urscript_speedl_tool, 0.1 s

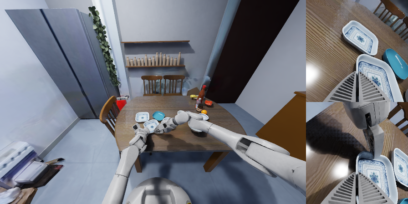R 11 662 504, -62 75 23, -35 -52 77, 2. L -83 664 537, 3 60 80, 78 -52 35, 2. Base. Camera 689, -1 56 83, 100 2 0

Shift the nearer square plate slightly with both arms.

speedl(in_tool([0.018, -0.028, -0.009, 0.00, 0.00, 0.00]), a=5) # right
rq_move(255) # right
speedl(in_tool([-0.015, -0.009, -0.027, 0.00, 0.00, 0.00]), a=5) # left
rq_move(255) # left
set_base([0.000, 0.000, 0.00])
